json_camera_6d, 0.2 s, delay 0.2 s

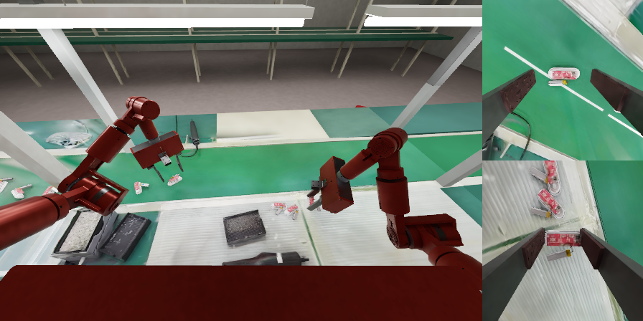R 260 153 611, -23 62 75, 26 -71 66, 47. L -296 56 702, 9 75 65, -77 47 -44, 79. Base. Head 0 48. Camera 612, 1 -68 -74
{"right": {"position": [0.260, 0.153, 0.611], "rotation": [-0.937, -0.350, 0.000, 0.263, -0.706, 0.657], "gripper": 0.047}, "left": {"position": [-0.296, 0.056, 0.702], "rotation": [0.636, 0.463, -0.618, -0.767, 0.470, -0.437], "gripper": 0.079}, "base": [0.000, 0.000, 0.000], "head": [0.000, 0.838]}

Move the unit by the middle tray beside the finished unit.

{"right": {"position": [0.260, 0.155, 0.612], "rotation": [-0.938, -0.348, -0.008, 0.257, -0.708, 0.657], "gripper": 0.033}, "left": {"position": [-0.296, 0.056, 0.702], "rotation": [0.637, 0.463, -0.617, -0.766, 0.471, -0.437], "gripper": 0.080}, "base": [0.000, 0.000, 0.000], "head": [0.000, 0.837]}
